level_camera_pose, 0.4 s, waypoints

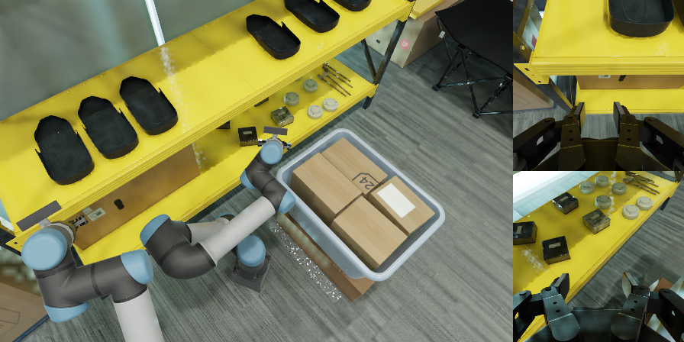R 82 1167 849, 11 72 68, 99 0 -15, 63. L -530 880 343, -37 80 46, 78 0 63, 35. Camera 1503, 0 86 52, 100 0 0
R520792462511572568599500485063 L367720336463580546578500563035

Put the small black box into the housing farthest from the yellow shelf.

L378721319468586539578500563035
